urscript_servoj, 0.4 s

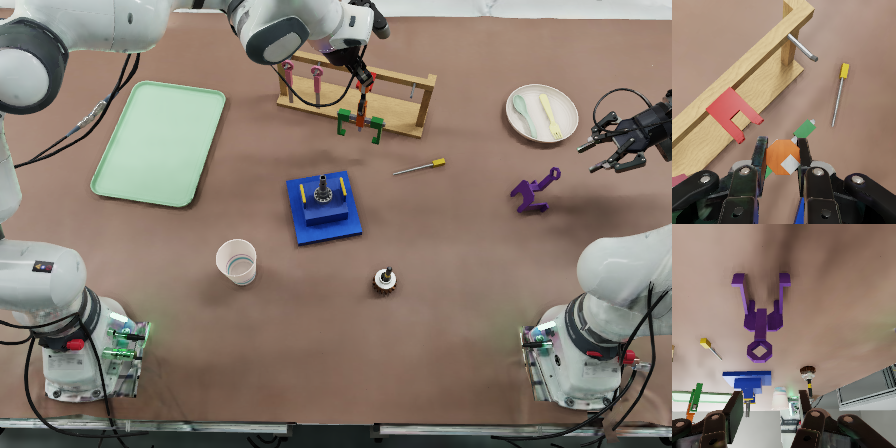R joints -20 6 -12 -134 35 93 25, 352 -564 196, -24 78 -58, -96 -29 1, 48. L joints -4 35 -53 -97 33 145 -7, 502 -62 274, 20 -43 -88, -87 -49 4, 22. Camera -262 6 1100, 44 -1 -90, 1 -100 2
servoj([-0.3450, 0.1067, -0.2077, -2.3334, 0.6082, 1.6246, 0.4436]) # right
rq_move(113) # right
servoj([-0.0719, 0.6146, -0.9275, -1.6955, 0.5716, 2.5343, -0.1145]) # left
rq_move(190) # left

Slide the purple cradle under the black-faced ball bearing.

servoj([-0.3406, 0.3153, -0.1691, -2.3400, 0.7375, 1.7816, 0.3189]) # right
rq_move(112) # right
servoj([0.0725, 0.1204, -1.0768, -1.9345, 0.3803, 2.4450, -0.2891]) # left
rq_move(255) # left
